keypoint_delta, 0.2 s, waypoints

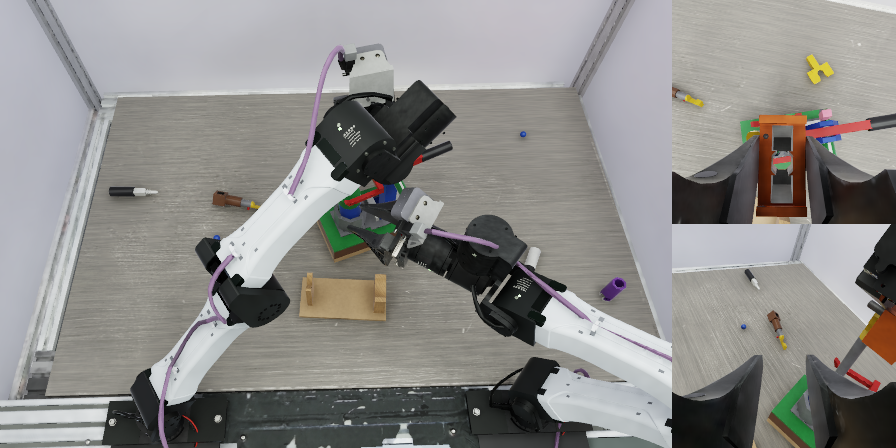R 31 669 405, -86 -4 51, 50 -26 83, 32. L 34 642 540, -16 48 86, 98 -3 20, 32. Camera 959, -1 86 51, 100 1 0

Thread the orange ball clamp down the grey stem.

R500500500498502496502499504 L492495498503512491523509502
